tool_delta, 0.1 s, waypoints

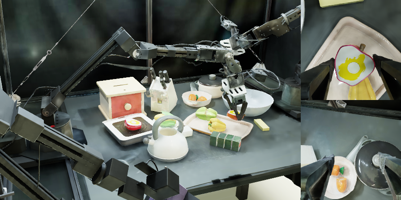R 251 413 1385, -64 57 51, 72 23 65, 60. L 293 522 1102, 28 96 2, 7 0 -100, 52. Camera 580, 0 39 92, 100 0 0

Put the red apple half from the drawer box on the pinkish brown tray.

R499500499500500500500 L493502533500501501488
